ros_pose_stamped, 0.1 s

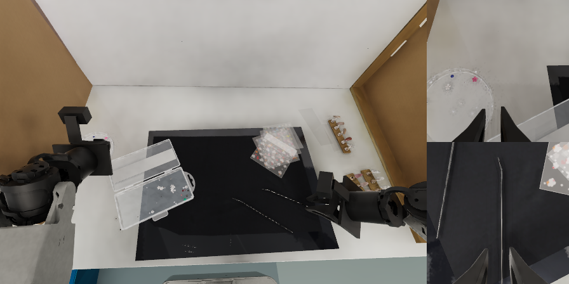R 380 -180 34, 20 46 -87, 91 -42 -1, 21. L 518 311 62, 70 -1 -71, 0 -100 1, 14. Camera 297 84 508, 46 -7 -88, -3 -100 6
right_pose: {position: {x: 0.3796, y: -0.1796, z: 0.0339}, orientation: {x: -0.814, y: -0.521, z: -0.216, w: 0.142}}
right_gripper: {position: 0.0205}
left_pose: {position: {x: 0.5181, y: 0.3108, z: 0.0620}, orientation: {x: 0.925, y: 0.002, z: 0.380, w: 0.005}}
left_gripper: {position: 0.0143}

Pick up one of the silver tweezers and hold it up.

right_pose: {position: {x: 0.3847, y: -0.1714, z: 0.0184}, orientation: {x: -0.814, y: -0.520, z: -0.220, w: 0.140}}
right_gripper: {position: 0.0192}
left_pose: {position: {x: 0.5199, y: 0.3094, z: 0.0639}, orientation: {x: 0.924, y: 0.002, z: 0.382, w: 0.002}}
left_gripper: {position: 0.0156}
